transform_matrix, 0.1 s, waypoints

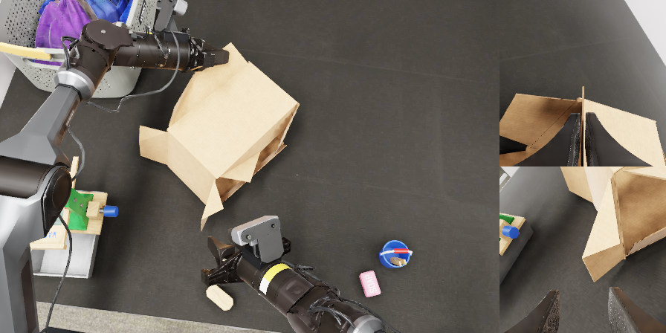R 232 50 118, 48 67 -57, 49 -74 -46, 34. L 559 98 174, 37 -78 -50, -52 -62 59, 3. Camera 85 -12 854, 36 4 -93, 12 -99 0
right matrix: 0.726 0.488 0.484 0.232 0.056 -0.744 0.665 0.050 0.685 -0.456 -0.568 0.118; gripper: 0.034
left matrix: 0.773 -0.517 0.367 0.559 -0.042 -0.620 -0.783 0.098 0.633 0.590 -0.502 0.174; gripper: 0.003

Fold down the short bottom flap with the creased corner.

right matrix: 0.915 0.221 0.338 0.246 0.015 -0.855 0.519 0.081 0.404 -0.469 -0.785 0.122; gripper: 0.032
left matrix: 0.765 -0.521 0.379 0.560 -0.044 -0.629 -0.776 0.099 0.643 0.577 -0.504 0.177; gripper: 0.000
